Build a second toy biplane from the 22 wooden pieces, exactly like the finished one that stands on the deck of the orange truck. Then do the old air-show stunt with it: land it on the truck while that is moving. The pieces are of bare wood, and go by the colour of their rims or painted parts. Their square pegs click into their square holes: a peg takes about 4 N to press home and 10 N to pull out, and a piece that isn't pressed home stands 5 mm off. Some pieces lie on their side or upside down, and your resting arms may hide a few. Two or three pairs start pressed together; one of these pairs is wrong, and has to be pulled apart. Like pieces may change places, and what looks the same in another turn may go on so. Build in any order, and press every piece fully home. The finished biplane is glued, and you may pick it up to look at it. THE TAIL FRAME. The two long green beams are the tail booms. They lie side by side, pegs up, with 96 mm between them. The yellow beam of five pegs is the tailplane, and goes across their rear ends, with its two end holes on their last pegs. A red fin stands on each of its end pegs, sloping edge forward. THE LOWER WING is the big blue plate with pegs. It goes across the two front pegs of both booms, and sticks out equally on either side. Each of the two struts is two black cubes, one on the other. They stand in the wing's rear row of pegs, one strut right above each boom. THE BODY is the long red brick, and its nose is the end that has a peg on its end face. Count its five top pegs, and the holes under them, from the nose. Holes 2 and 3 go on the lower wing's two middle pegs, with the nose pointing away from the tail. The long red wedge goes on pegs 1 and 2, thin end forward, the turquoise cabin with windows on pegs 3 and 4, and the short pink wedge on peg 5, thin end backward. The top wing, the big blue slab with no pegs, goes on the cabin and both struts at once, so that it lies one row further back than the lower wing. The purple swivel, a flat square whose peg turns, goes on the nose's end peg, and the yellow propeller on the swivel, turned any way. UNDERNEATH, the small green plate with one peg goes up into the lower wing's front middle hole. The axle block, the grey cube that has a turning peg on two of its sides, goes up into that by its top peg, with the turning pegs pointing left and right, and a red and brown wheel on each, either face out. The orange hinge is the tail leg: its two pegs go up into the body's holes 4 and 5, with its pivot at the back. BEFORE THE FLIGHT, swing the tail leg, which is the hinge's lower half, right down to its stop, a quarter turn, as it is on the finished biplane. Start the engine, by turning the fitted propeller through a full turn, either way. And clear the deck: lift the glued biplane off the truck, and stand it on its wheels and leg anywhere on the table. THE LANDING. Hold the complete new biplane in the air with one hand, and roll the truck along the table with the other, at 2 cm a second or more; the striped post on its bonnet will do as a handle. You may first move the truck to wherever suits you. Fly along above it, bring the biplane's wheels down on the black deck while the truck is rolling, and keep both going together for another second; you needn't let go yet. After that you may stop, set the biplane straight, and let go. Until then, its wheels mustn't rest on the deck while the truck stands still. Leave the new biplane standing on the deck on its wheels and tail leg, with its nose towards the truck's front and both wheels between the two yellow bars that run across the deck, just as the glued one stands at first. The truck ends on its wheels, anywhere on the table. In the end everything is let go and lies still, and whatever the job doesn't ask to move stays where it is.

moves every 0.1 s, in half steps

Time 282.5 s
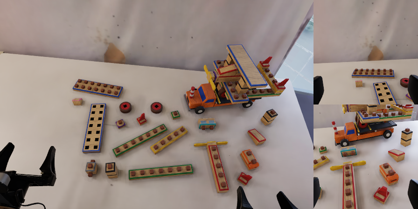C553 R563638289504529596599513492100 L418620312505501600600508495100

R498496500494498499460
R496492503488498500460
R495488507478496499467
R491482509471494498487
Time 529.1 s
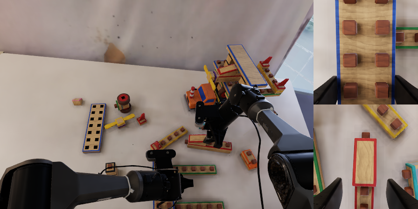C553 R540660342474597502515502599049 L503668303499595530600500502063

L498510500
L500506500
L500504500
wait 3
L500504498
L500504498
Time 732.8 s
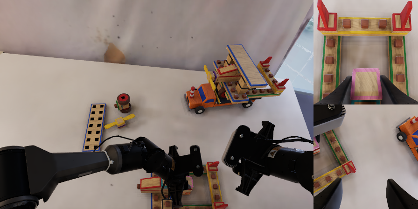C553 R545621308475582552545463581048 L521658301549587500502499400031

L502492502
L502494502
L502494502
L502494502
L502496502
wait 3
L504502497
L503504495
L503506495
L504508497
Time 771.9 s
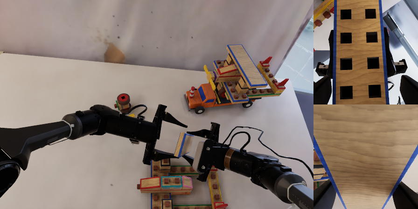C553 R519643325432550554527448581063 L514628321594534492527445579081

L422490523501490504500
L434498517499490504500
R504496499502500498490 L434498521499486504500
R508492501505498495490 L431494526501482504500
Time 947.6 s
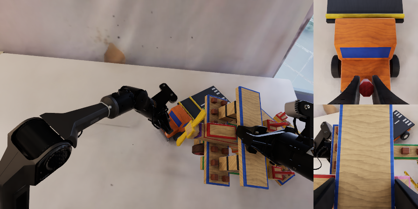C553 R550601310471562573592540502063 L506658356544586525551500414014

L450504473
L437504464
L430504459
L423506456498500502490
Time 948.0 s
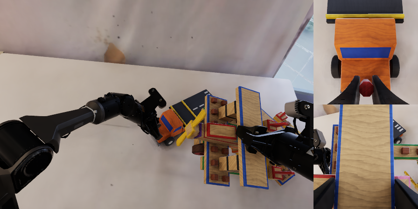C553 R550601310471562573592540502063 L499658352544586526551500414014

L419506453
L436504462
L434504461
L430506459
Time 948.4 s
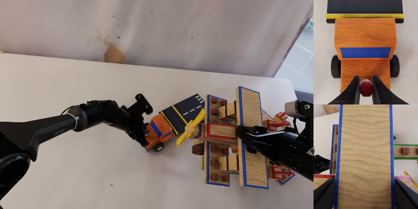C553 R550601310471562573592540502063 L487658345544586526551500414014

L439506464
L438506462
L441504464
L447504467
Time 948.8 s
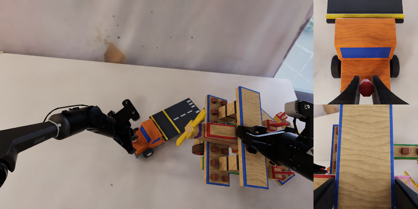C553 R550601310471562573592540502063 L478658339544586525550500414014

L454504470
L460504473
L462504475498500502490
L471504480
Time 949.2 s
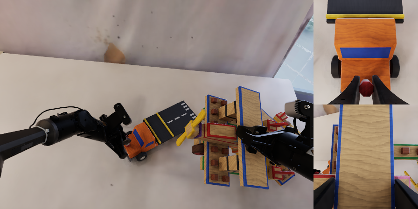C553 R550601310471562573592540502063 L473658336544586526551500414014

L475504481
L475504483
L475504483
L475504483
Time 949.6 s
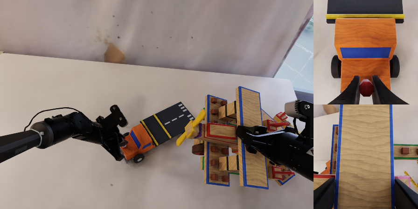C553 R550601310471562573592540502063 L470658334544586526551500414014

L477504483
L475504483
L480504485
L484504488
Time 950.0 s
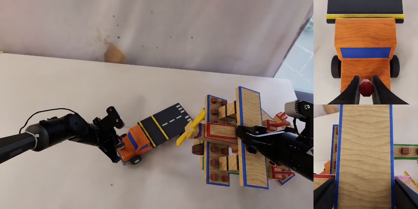C553 R550601310471562573592540502063 L468658333544586526551500414014

L488504489
L491504491
L491504491
L491502491
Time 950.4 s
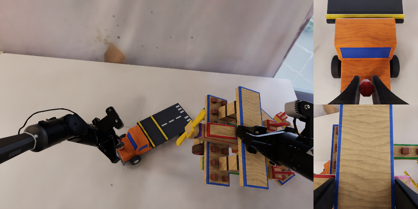C553 R550601310471562573592540502063 L467658333544586526551500414014

L493502493
L495502495
L497502496
L498502498
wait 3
R494494515497494496490
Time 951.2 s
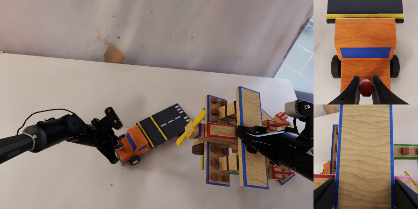C553 R550601311471563572592540502063 L467658332544586526551500414014

R488486530495488493490
R477478552494482489490
R469472565494476485490
R475478552496482486490
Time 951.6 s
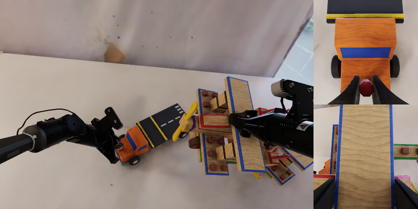C553 R547599318467566567593537509063 L467658332544586526551500414014

R471484552496482484490
R465488557496482482490
R460490562496480482490
R456494565496480482490
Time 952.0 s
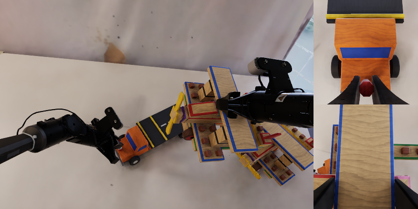C553 R540597330465572560594530520063 L467658332544586526551500414014

R452496563498480482490
R452498559498480482490
R447504556500482482490
R445508554500482482490
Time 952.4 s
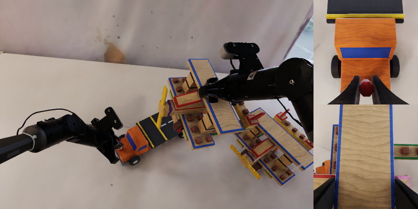C553 R533599339464576554593524529063 L467658332544586526551500414014

R446508548500484482490
R443512544502484482490
R441516542502484482490
R443516538504484481490
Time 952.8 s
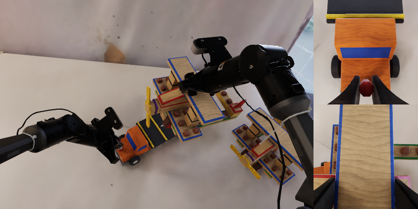C553 R520604349464580548591517539063 L467658332544586526551500414014

R442518534504484481490
R442522530504486481490
R443520526504486483490
R450520519504488483490
